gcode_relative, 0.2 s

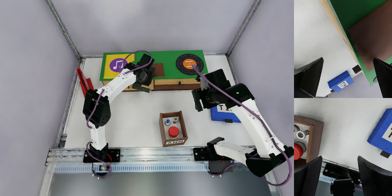R 192 -225 236, 46 17 -87, 34 -94 0, 65. L 393 22 156, 46 -13 -88, 83 -29 47, 92. Camera -178 35 956, 50 1 -87, -1 -100 -2

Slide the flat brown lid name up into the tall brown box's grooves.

T1 G91 G1 X0.0 Y0.0 Z0.0 A0.0 B0.0 C0.0 S63.7
T2 G91 G1 X-17.7 Y0.5 Z-0.3 A0.5 B0.3 C0.1 S91.6
